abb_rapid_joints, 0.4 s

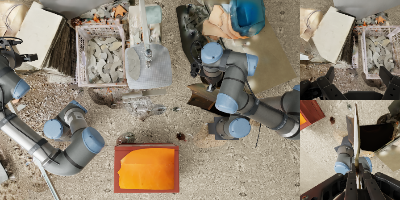R joints -21 -79 -79 -134 95 1, 203 -329 742, -21 -32 -92, 91 -41 -7, 9. L joints -44 -53 -111 -85 70 39, 371 613 709, 48 1 -88, 4 -100 1, 88. Camera -10 3 1736, 14 -2 -99, -1 -100 2
T_ROB_R: MoveAbsJ [-20.8,-79.2,-78.5,-133.8,95.0,0.8], vmax, fine, tool0;
T_ROB_R: g_MoveTo 9.1;
T_ROB_L: MoveAbsJ [-44.0,-52.7,-111.1,-84.6,70.1,39.2], vmax, fine, tool0;
T_ROB_L: g_MoveTo 87.6;

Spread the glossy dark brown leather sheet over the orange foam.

T_ROB_R: MoveAbsJ [-5.4,-79.4,-79.0,-133.5,94.1,-3.1], vmax, fine, tool0;
T_ROB_R: g_MoveTo 0.4;
